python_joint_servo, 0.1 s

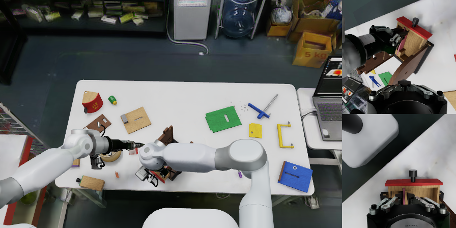R joints 19 84 -80 82 -5 -30 -68, 419 64 41, 8 -7 -99, 64 77 -1, 12. L joints -28 -26 88 -96 60 -28 -12, 499 142 176, 28 -71 -65, 29 71 -65, 0. Camera 48 -13 1338, 46 3 -89, 3 -100 -2
right.servo_j([0.326, 1.474, -1.399, 1.426, -0.095, -0.523, -1.191])
right.gripper.move(0.012)
left.servo_j([-0.494, -0.446, 1.535, -1.674, 1.040, -0.493, -0.213])
left.gripper.move(0.000)

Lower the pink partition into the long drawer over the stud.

right.servo_j([0.334, 1.472, -1.395, 1.437, -0.093, -0.528, -1.199])
